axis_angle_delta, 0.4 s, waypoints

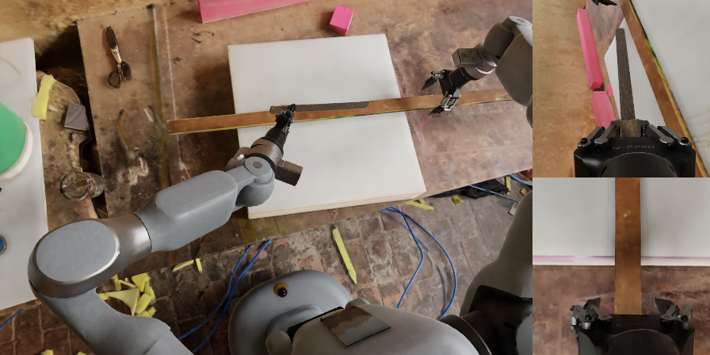R 515 -576 105, 5 21 -98, 97 -23 0, 84. L 568 -127 242, 61 -63 -48, -35 33 -88, 24. Camera 209 138 1099, 24 -15 -96, -36 -93 6

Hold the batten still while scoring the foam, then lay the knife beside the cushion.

right position: -0.1 -0.2 5.7; rotation: 0.35 0.82 -0.45 0.1; gripper: 8.5
left position: 1.4 14.7 -0.6; rotation: -0.19 0.91 0.38 25.6; gripper: 0.5
